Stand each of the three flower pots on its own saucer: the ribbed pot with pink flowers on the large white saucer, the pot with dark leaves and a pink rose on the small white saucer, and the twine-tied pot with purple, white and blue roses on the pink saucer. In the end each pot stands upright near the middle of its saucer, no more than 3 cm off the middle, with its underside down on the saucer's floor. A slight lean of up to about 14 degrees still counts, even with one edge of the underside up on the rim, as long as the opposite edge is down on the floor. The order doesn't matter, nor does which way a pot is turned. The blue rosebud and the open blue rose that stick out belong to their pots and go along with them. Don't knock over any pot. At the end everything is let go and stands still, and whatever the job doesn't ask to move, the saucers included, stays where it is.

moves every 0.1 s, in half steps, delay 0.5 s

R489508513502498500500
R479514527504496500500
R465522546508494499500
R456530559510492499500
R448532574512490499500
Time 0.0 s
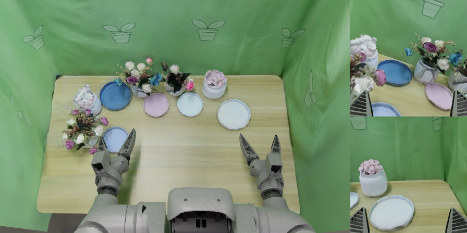C567 R582774346500538593600501499119e560721186 L452776346499539592594470513119e468720186

R445532581512490499500
R443530585514490498500
R443528587514490498500
R444528589514490498500
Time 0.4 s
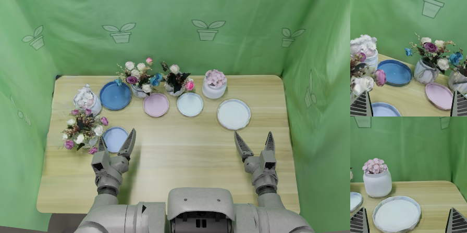C567 R577779351497535594600501502119e561728190 L452776346499539592594470513119e468720186

R444526591514488498500
R453520580512492499500
R458514571510494499500
R470508554506496499500
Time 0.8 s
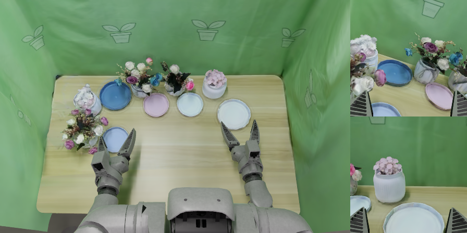C567 R565787366491529595600501509119e563743201 L452776346499539592594470513119e468720186

R480502540
R490498521
R497500508
hold
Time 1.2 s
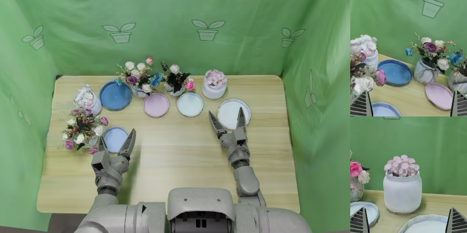C567 R555793381485522596599499516119e564755214 L452776346499539592594470513119e468720186

hold
R496506519
R494510537
R490510557
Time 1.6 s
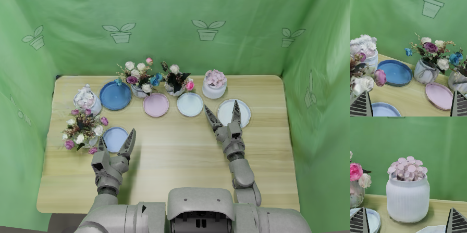C567 R551794388483520597599499517119e563759221 L452776346499539592594470513119e468720186

R486512572
R485512582
R485512584
R488508572
R491504559
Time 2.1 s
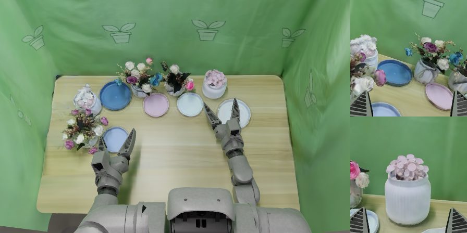C567 R551796392484520597599499517119e562761225 L452776346499539592594470513119e468720186

R492502539
R495500525
R497500510500500500494
R498500504500500500494
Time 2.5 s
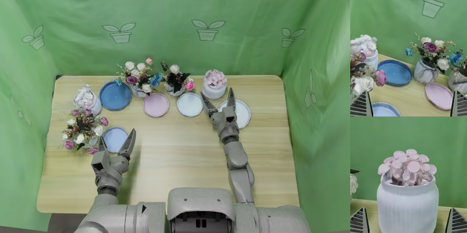C567 R548799407484520597599499517119e561766239 L452776346499539592594470513119e468720186

R500500500500500500488
R500500500500500500488
R500500502500500500488
R500500502500500500494
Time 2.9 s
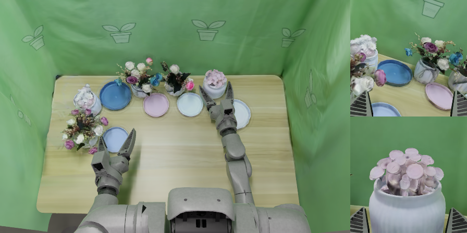C567 R547800414484520597599499517118e560767246 L452776346499539592594470513119e468720186

R500500500500500500494
R500490500500500500494
R500480500500500500504
R498466500
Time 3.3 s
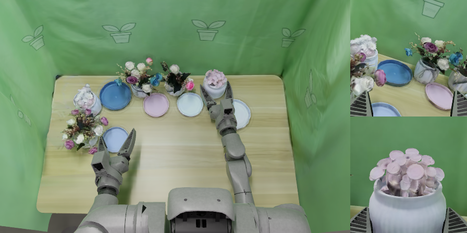C567 R547800414484520597599499517109e560767246 L452776346499539592594470513119e468720186

R498462498
R496470496
R498480496
R498490496
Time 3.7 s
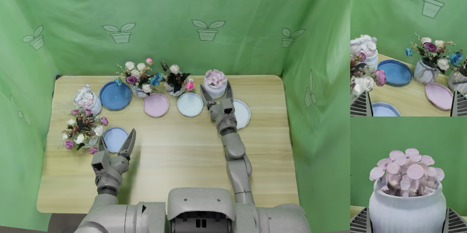C567 R547799414484520597599499517109e560767246 L452776346499539592594470513119e468720186

R498496498
hold
hold
hold
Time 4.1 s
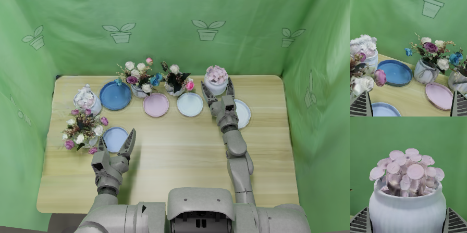C567 R547793414484520597599499517109e559767246 L452776346499539592594470513119e468720186

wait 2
R508500483
R520498467
R542500445
R552500428502502500500
R561504415
R564506406
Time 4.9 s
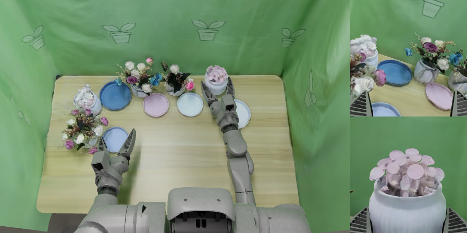C567 R547792414484520597599499517109e560767244 L452776346499539592594470513119e468720186

R557508415498502500500
R546508426
R532504448
R524504465
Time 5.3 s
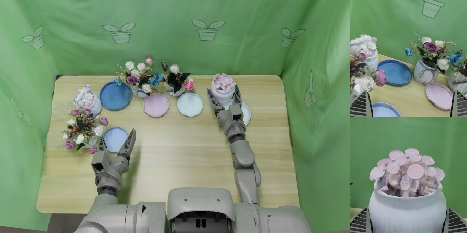C567 R555792403484519597599498516109e562765234 L452776346499539592594470513119e468720186

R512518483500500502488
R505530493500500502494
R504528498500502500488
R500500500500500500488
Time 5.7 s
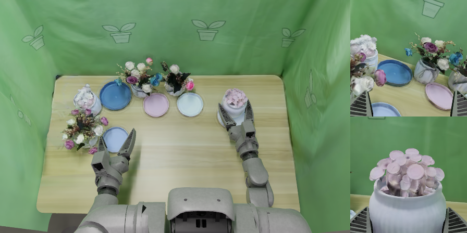C567 R566793388485520597599498515105e566760221 L452776346499539592594470513119e468720186

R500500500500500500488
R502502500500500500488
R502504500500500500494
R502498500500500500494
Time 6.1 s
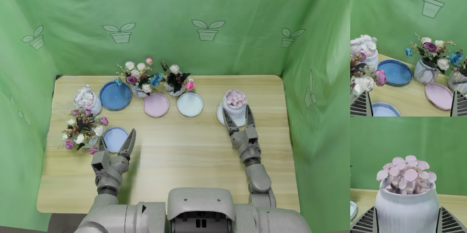C567 R567797384485520597599499515090e567758218 L452776346499539592594470513119e468720186

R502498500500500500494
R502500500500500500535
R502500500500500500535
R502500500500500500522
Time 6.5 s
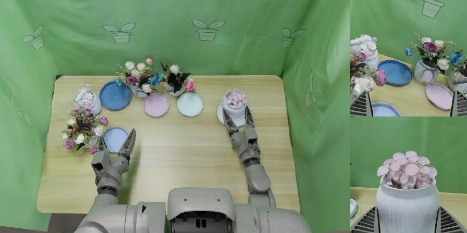C567 R567798384485521597599499515086e567758218 L452776346499539592594470513119e468720186

hold
hold
hold
hold
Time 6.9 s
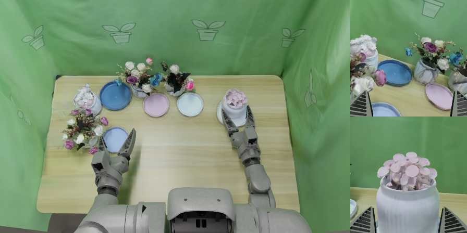C567 R567797384485520597599499515107e567758218 L452776346499539592594470513119e468720186

R504496481
R506492463
R509488435
R511484416
R477486418500496500500
R442486430500492500500
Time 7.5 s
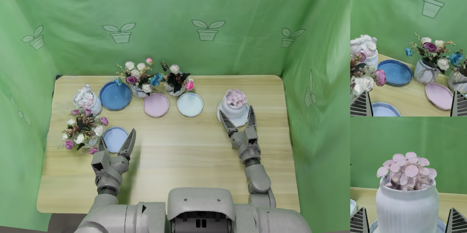C567 R568797383485520597599499515119e567757217 L452776346499539592594470513119e468720186

R408492472500490500500
R396496508500490500500
R394496526500488500500
R395494532500488500500
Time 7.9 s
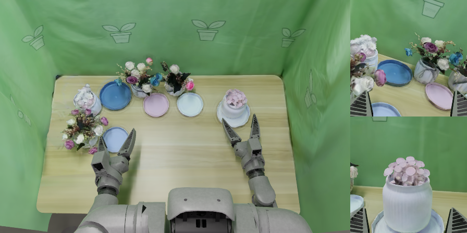C567 R569794371485520597599499516119e567751208 L452776346499539592594470513119e468720186

R396498542500490498500
R397500550502490498500
R409504565502488500500
R416508578502488500500
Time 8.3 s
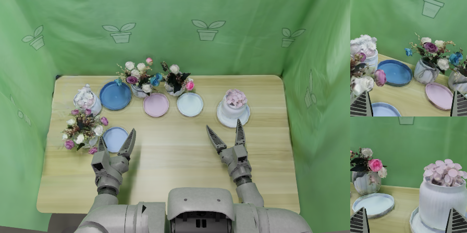C567 R550792366477520595597499524119e564747204 L452776346499539592594470513119e468720186

R433506580502490500500
R448506576502492500500
R467504560502494498500
R477502545502494498500
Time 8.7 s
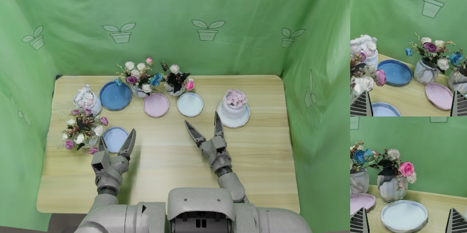C567 R528793373469520593595499532119e561752211 L452776346499539592594470513119e468720186

R487500526
R495498513
R498498504
hold
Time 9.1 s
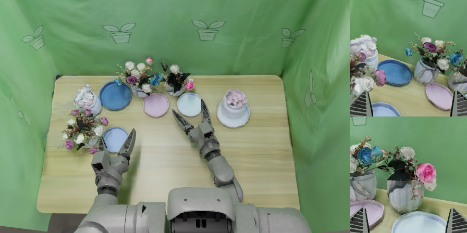C567 R516795387463519591592499538119e558760225 L452776346499539592594470513119e468720186

hold
R498498504
hold
hold
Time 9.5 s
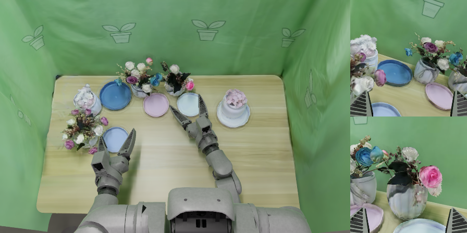C567 R514795391461519590592498540119e558762230 L452776346499539592594470513119e468720186

hold
hold
R492504515
R486508532
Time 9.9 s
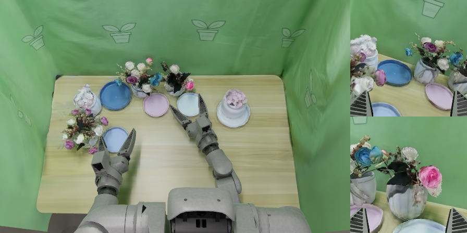C567 R514795391461519590592498540119e558763230 L452776346499539592594470513119e468720186

R478510553
R471512568
R468512576
R469510580
R473502567
R476496555
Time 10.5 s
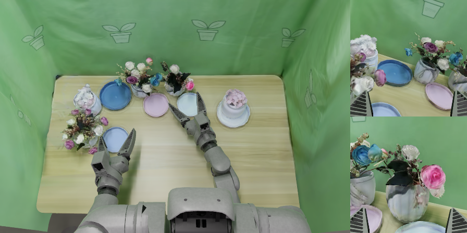C567 R512797395461519590592498540119e557764235 L452776346499539592594470513119e468720186

R484496536
R491494523e511504525
R497494510502502502494e513506511
R505498506500500500494
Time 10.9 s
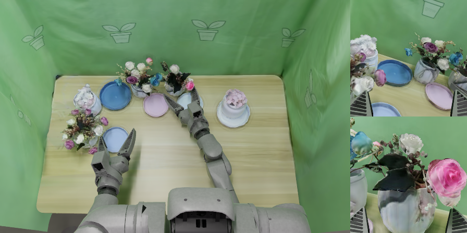C567 R506801409461520590592498540119e553766248 L452776346499539592594470513119e468720186

R502498502500500500488
R500498500500500502488
R500498500500500502488
R500498500500500502488
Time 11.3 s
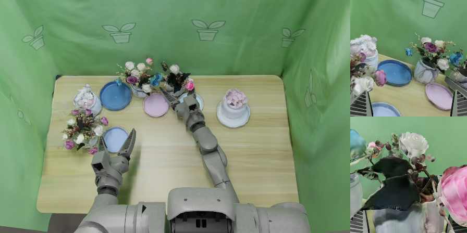C567 R503801415461519590592498540118e552767255 L452776346499539592594470513119e468720186

R502500500500500500494
R502500500500500500494
R500490500500500500494
R500482500500500500504
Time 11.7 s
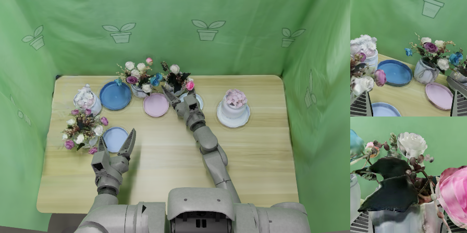C567 R503801416461519590592498540104e553767256 L452776346499539592594470513119e468720186

R500472500
R498470496
R498478496
R498486496
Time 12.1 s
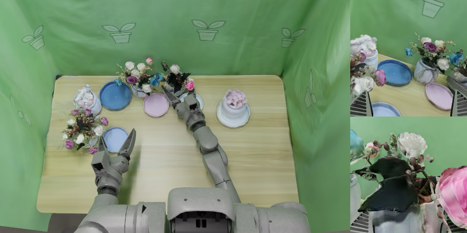C567 R503801416461519590592498540103e553767256 L452776346499539592594470513119e468720186

R498494496
R495498494
R497502494
R498502496
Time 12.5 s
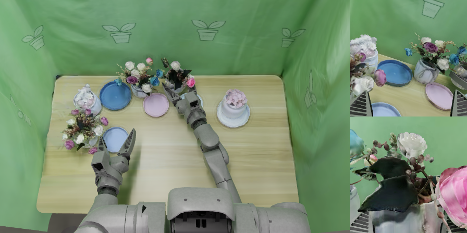C567 R504795416461519590592499540103e553767255 L452776346499539592594470513119e468720186

R498504498
R498504498
R498502498
hold
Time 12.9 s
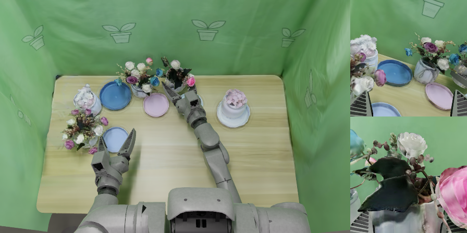C567 R504794416461519590592499540103e553767255 L452776346499539592594470513119e468720186

hold
hold
hold
R512500485
R527500469
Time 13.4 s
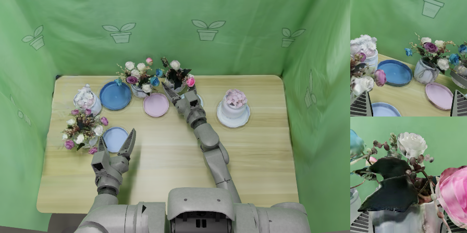C567 R503794416461519590592498540103e553767254 L452776346499539592594470513119e468720186

R550506446
R565510430
R562512428
R559510433
R543508451
R528506465
R516510484
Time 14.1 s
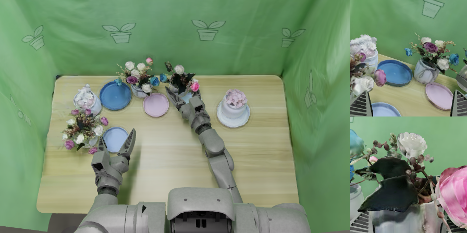C567 R509793409461519590592498540103e556767247 L452776346499539592594470513119e468720186

R509516495
R504518502
R504514504
R507506505
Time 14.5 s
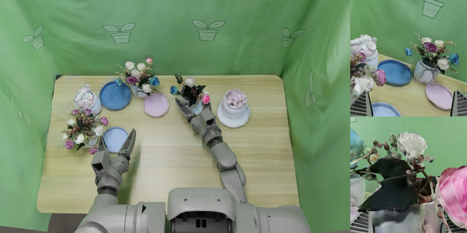C567 R519796397461520590592498540103e562765236 L452776346499539592594470513119e468720186

R509500507
R509498507
R509498507
R509498507
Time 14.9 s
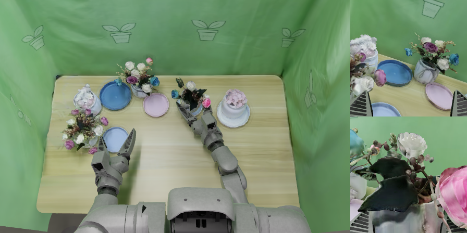C567 R519799395461520590591498541103e562765234 L452776346499539592594470513119e468720186

R509498507
R504498504
R502498502
hold
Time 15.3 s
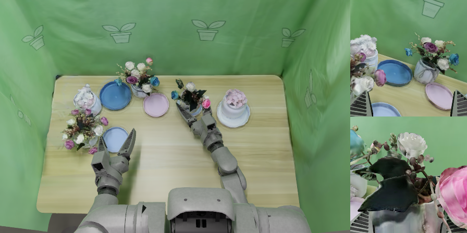C567 R519800395460520590591498541103e562765234 L452776346499539592594470513119e468720186

hold
R500498502500500500518 L512508513502502504500
R500498500500500500518 L523516526505504507500
R508494481500500500512 L536526548510506513500e436558525
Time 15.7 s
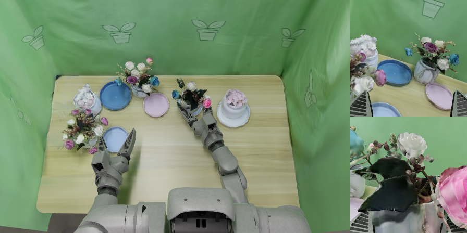C567 R520800396461520590592498540103e563765235 L452776346499539592594470513119e468721186

R516492462 L542532566512508519500e424578541
R526494431 L550536583515514522500
R532490410 L543536596515514522500
R532492406 L532536605517512522500
R528494410 L526534608517512524500e463592599
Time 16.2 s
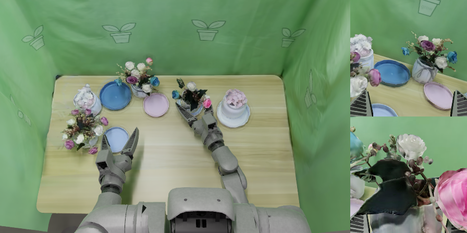C567 R521799396461519590592498540118e563765233 L455779349499537593596473512119e466725188

R520498429 L519528598514510520500e466574590
R512502446 L512522587512510517500
R505504469 L505514564507504507500
R498504486 L503508546
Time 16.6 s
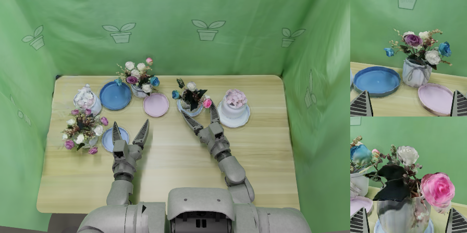C567 R527795384462518590592498539119e566761223 L463788365502529596599487502119e455742200

R497504494 L501504524
R497504494 L501502508
R497504494
R497504494
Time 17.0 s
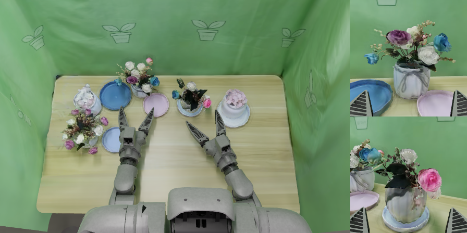C567 R531794372461519590592498540119e569755212 L466794382505521598600500495119e450756215

R500504496
R500504498
hold
hold
